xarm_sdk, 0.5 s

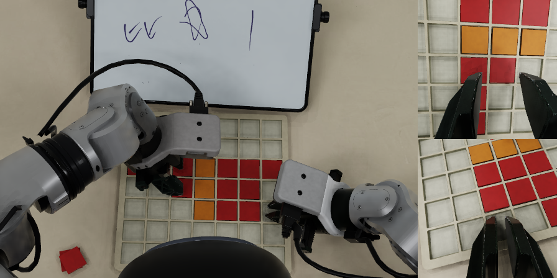R 253 -102 14, 22 68 -70, 95 -30 1, 8. L 298 19 30, -12 -37 -92, -99 3 12, 33. Camera -4 7 864, 39 -3 -92, -4 -100 2
right.set_servo_cartesian([253.3, -101.8, 14.5, 178.9, -45.8, 73.4])
right.set_gripper_position(88)
left.set_servo_cartesian([297.7, 19.1, 29.8, 172.7, -21.5, -89.3])
left.set_gripper_position(347)

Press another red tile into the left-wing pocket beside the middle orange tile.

right.set_servo_cartesian([250.4, -102.6, 11.4, 180.5, -44.9, 72.3])
right.set_gripper_position(84)
left.set_servo_cartesian([296.3, 18.0, 30.9, 171.9, -22.1, -89.1])
left.set_gripper_position(344)
